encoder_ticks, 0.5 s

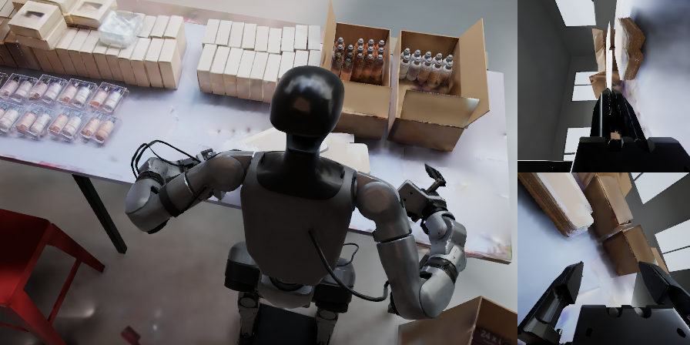R joints 45 -32 -29 -24 -6 -34 26, 174 -239 108, 87 35 -34, 47 -43 77, 80. L joints 37 54 23 -11 72 -57 48, 149 166 97, 60 -80 -3, 0 4 -100, 2. Camera -481 -44 1034, 53 14 -84, 26 -97 0
2562,1683,1714,1778,1976,1657,2346,80,2471,2662,2304,1924,2872,1402,2591,2

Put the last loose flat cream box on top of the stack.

2562,1683,1714,1778,1976,1657,2346,80,1938,2769,1968,2133,2764,1243,2398,0
